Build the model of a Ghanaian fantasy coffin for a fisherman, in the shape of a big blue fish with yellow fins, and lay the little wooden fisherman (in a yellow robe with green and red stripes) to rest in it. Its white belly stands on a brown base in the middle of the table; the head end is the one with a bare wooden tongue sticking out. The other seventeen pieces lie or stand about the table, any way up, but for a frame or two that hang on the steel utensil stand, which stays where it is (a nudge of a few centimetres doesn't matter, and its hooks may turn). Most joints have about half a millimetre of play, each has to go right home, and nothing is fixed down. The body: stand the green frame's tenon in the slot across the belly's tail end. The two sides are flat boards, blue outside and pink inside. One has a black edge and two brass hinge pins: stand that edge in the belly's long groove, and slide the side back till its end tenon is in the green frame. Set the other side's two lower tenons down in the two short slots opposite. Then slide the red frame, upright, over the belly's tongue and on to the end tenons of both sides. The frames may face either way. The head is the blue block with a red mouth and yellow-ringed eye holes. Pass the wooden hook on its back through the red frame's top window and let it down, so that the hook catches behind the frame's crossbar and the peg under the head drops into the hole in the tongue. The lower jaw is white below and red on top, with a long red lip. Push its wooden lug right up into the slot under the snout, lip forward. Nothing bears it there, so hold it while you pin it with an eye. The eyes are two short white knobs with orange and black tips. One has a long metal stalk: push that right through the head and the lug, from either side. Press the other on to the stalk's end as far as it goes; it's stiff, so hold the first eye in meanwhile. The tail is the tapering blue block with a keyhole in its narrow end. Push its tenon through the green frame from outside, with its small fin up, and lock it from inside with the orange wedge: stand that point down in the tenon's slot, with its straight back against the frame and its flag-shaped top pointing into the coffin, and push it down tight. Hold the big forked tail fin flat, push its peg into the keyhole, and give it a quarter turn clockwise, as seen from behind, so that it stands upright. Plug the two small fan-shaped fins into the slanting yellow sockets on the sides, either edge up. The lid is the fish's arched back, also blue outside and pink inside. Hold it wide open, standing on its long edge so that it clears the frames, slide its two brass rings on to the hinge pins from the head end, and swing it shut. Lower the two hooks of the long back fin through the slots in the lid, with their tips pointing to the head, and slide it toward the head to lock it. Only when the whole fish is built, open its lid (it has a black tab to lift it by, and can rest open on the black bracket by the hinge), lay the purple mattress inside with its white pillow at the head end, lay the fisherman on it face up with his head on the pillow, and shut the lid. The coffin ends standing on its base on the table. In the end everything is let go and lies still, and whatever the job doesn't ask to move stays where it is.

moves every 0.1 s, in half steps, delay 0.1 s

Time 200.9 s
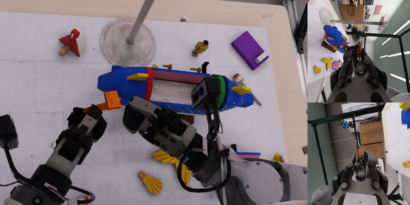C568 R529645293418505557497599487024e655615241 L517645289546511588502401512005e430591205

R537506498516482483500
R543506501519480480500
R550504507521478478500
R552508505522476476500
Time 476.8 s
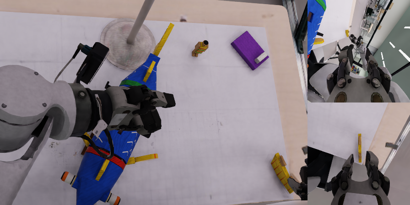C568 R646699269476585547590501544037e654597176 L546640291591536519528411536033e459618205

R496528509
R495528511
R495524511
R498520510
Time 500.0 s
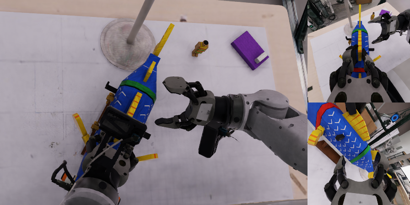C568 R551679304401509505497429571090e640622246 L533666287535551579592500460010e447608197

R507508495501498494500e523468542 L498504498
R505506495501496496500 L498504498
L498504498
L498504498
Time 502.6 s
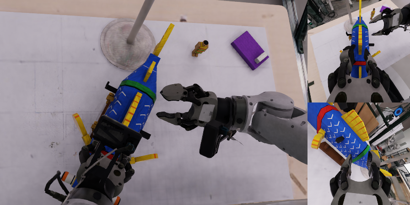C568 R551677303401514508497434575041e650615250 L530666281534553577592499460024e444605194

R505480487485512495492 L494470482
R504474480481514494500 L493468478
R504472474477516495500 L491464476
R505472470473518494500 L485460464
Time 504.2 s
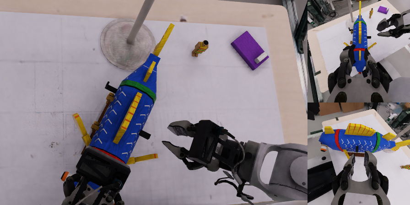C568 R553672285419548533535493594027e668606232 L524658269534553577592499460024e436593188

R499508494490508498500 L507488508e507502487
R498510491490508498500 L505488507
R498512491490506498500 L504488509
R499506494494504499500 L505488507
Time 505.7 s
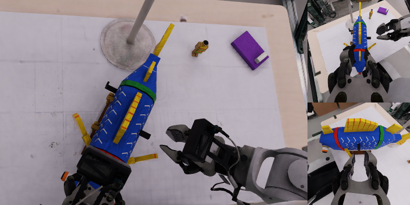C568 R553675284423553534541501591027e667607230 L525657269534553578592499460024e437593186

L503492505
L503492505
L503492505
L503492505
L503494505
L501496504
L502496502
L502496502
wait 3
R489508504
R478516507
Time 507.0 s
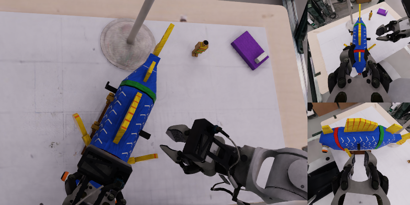C568 R553675284423553534541501591027e666607231 L525656269535552578592499460024e437593186

R473518510
R476514507502498502500
R480512506
R487508503
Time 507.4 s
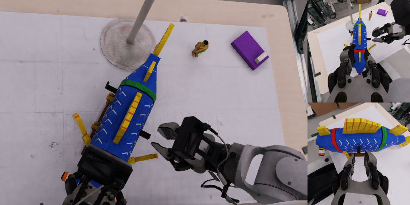C568 R549678285422553535541500591027e663611231 L525656269535552578592499460024e437593186

R489506504
R489508504
R487510503
R485510503
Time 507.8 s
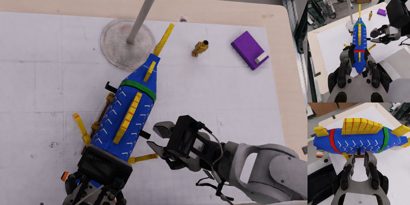C568 R547680286422552535541500591027e661612232 L525656269535552578592499460024e437593186

R487508503
R492504500500500500495
R496500499500500500495
R498500500500498500495
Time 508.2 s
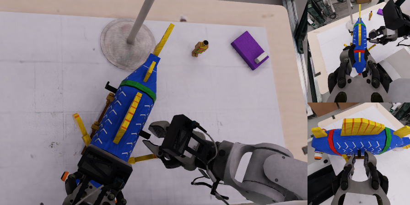C568 R546681287422552535541500591024e659614232 L525656269535552578592499460024e437593186

R498500500500498500495
R498500500500500500495
R498502500500500500495
R498502500500500500495
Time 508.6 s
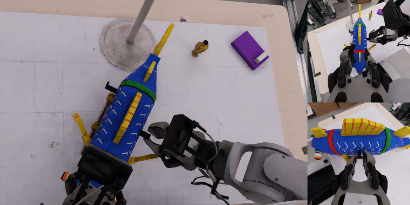C568 R545681287422552534540500591018e659614232 L525656269535552578592499460024e437593186

R498500500500500500495
R498500498500500500495
R498500498500500500495
R498500498500500500495
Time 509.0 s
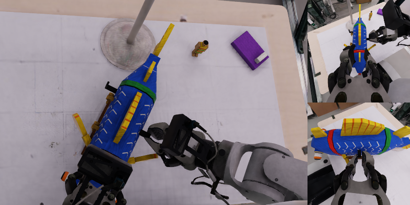C568 R545681287422552535541500591011e659614232 L525656269535552578592499460024e437593186

R498502500500500500495
R498502500500498500495
R498500500500498500495
R498500500500500500508
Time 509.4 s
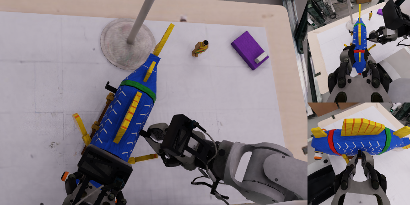C568 R545681287422553534541500591010e659614233 L525656269535552578592499460024e437593186

hold
hold
hold
R495478503498500491500
R492456507493500484500
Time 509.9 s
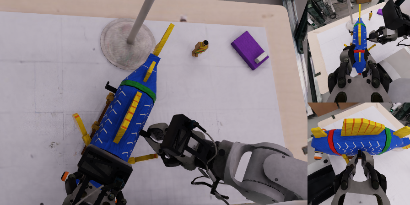C568 R545681287423554534541500591010e659614233 L525656269535552578592499460024e437593186

R484440509492498482500
R481438514494500482500
R471440518494500482500
R466442517494498482500
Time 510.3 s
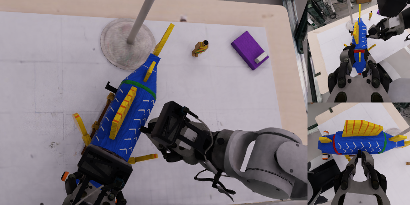C568 R544673287433568530541501591010e657614238 L525656269535552578592499460024e437593186

R459444520493498484500
R454446521493500484500
R448452523495500485500
R445456525496498483500
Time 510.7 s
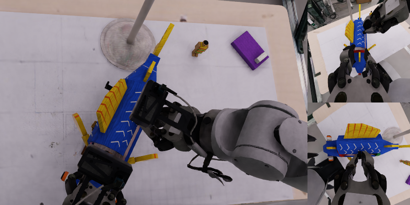C568 R538664290445580524541500591010e647617247 L525656269535552578592499460024e437593186

R446466523492498482500
R443472524492500482500
R443480524492500482500
R441486524492498480500e413464577
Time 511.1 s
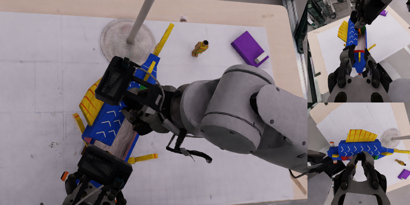C568 R529659294457588519541500591010e630618260 L525656269535552578592499460024e437593186

R446492523492498480500e422452577
R456498521496498481500
R470500516498500489500
R475502511496500491500e466464535
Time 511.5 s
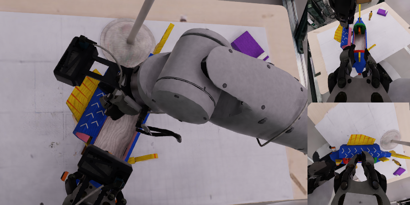C568 R521658298468594514541500591011e615612271 L525656269535552578592499460024e437593186

R477506509496500489500e469456540
R485504513500498490500
R490504510499498494500
R490506508497500493500
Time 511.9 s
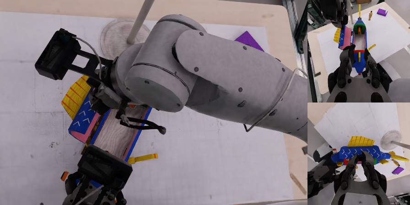C568 R516658299474596511541500591011e608605277 L525656269535552578592499460024e437593186

R490506508497500493500e482462527
R489506506e487456532
R493508513501500494500
R494508511
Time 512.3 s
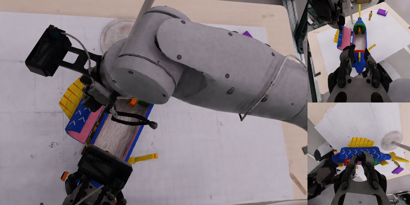C568 R513659300477597509541501591011e605600280 L525656269535552578592499460024e437593186

R496506507
R501504504e498484510
R503504503e500484510
R505504505
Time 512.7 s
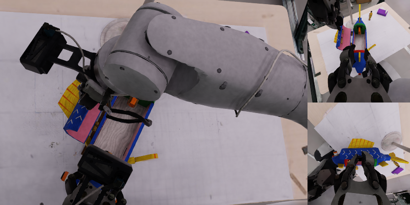C568 R512659301478597509541501591011e603598281 L525656269535552578592499460024e437593186

R503504503
R503504503
R503504503
R503504503
R503504503
R503502503
R503502503
R504502501
R504502501
R504502501
R504502501500500498517
R504502501500500498517
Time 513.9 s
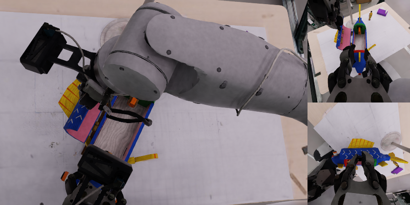C568 R512659301478597509541500591011e603597282 L525656269535552578592499460024e437593186

R500498502500500500511
R496496501
R496496501
R496496501
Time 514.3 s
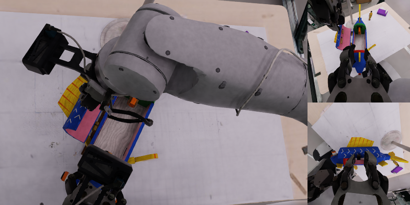C568 R513660301479597509541500591026e603597282 L525656269535552578592499460024e437593186

R496494499
R498482498 L496500501498504489540
R501468496 L489500504496508481540
R500460498 L474510507493510476540
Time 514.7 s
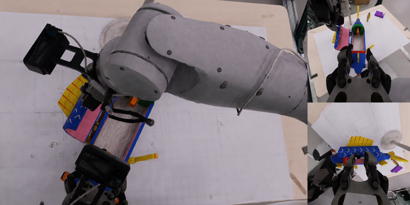C568 R514660301480598509541500591026e604597282 L526655270538551577591495459037e436592187

R500460498e510454527 L472518508492510470533
R503462497e512446529 L464530513494510470521
R509460506 L462538512494510470509
R519474508504510501513 L460544514494510472500
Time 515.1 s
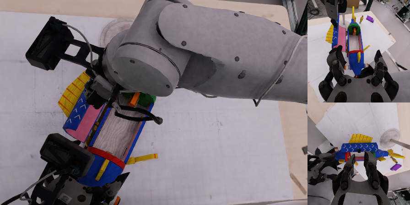C568 R515653300480597509541500591026e606590286 L522659271558542570582469451088e431586190

R528488510502520502513 L460546516494510472500
R547496519502528502509e542470513 L464548517494510472500
R558498523500534502500e552466516 L466548517493508474500
R568502534502534498500 L473542512495506478500
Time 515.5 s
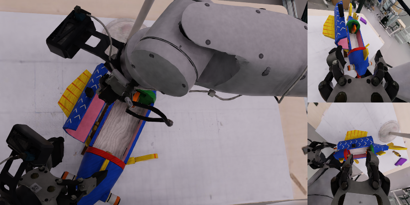C568 R521651302480597512554501584039e611587288 L516666272571532563570452447089e432589193

R567506529502534500500 L479536510496504483500
R546504516502522500500 L489524506496502489500
R544506516502520500500e537488500 L491520504498502491500
R551510521502524502500e544490497 L493516503498504489500
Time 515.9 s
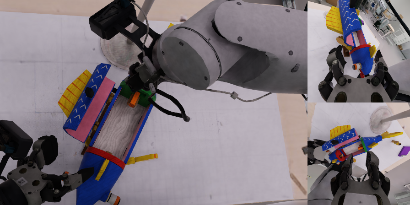C568 R535653308485597517573499568040e622585288 L512673274577524559559441446089e436596195

R554510524502522500500 L493516503498502491500
R554512522500522500500 L497508503
R556514523500524502500 L500504500
R554514522500524502500
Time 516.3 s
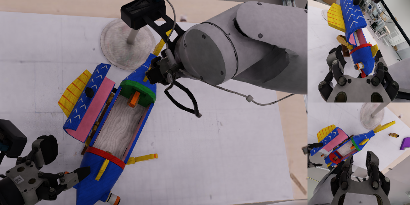C568 R546655313488597521583498555040e630585287 L512675274579520558556437446089e438599197

R554516522500524502500
R556518523500526502500
R558518525500526502500
R558518525502524502500
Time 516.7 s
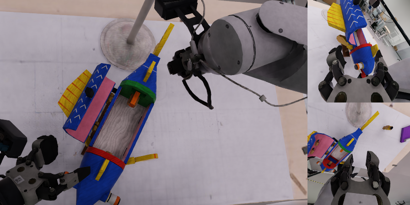C568 R559659318492597523592499539040e638587283 L512675274579520558556437446089e438599197

R560520525502524502500
R562522524500526502500
R536514514500516500500
R534516514498516502500
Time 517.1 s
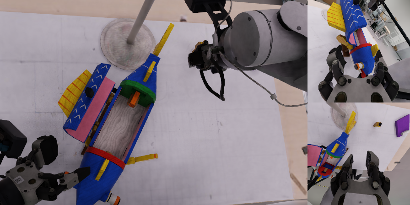C568 R571663324496597525597498523040e645591278 L512675274579520558556437446089e438599197

R545520520500520502500
R563524530502526502500
R536518512500516502500
R538516514500516500500
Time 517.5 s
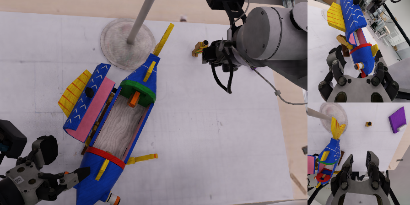C568 R580668328499597525600499510040e648597272 L512675274579520558556437446089e438599197

R547520521500522502500 Le494496509
R558526527500526502500 Le494496509
R535518516500516502500
R535516516500516502500 L496502501
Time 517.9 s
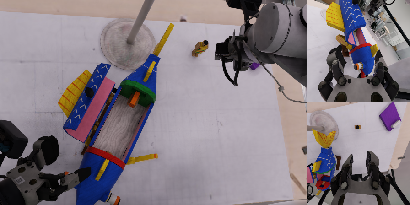C568 R590672332503597525600499496040e649602267 L512675274580520557555437445089e437599198

R548520523502522502500 L496502501
R561526530502526500500
R559530527500528500500
R558530527500528502500
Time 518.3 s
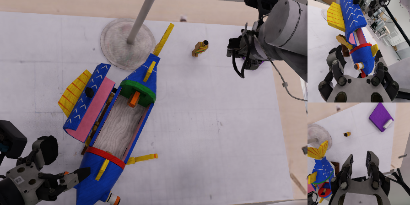C568 R599676336506597525598499483040e650605264 L512675274579520557555437446089e437599198

R551528521499526504500
R552528524502526502500
R552528526502528502500
R546528522500526502500
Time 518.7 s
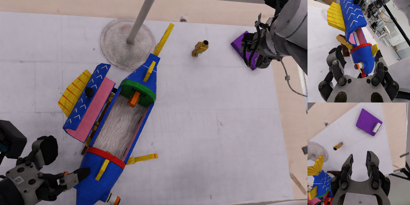C568 R613682342511597524592499462040e648609261 L512675274579520557555437446089e437599198

R546528522500526502500
R550528525502530502500
R538524521502524502500
R529522517500522502500
